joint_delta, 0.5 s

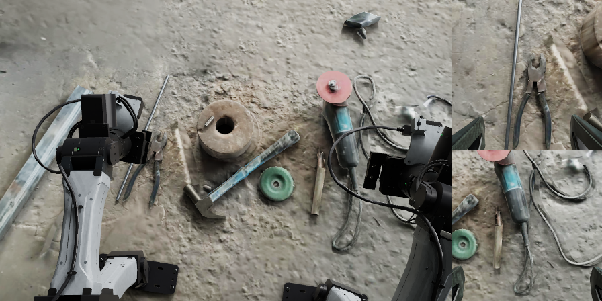R joints -13 77 98 -84 -6 -12, 273 -274 302, 47 0 -88, 1 -100 0, 98. L joints 10 73 69 -63 5 12, 284 263 187, 41 -2 -91, -5 -100 0, 69. Camera 47 17 1049, 27 4 -96, 15 -99 0

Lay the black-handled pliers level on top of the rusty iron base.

L470516353693493492490
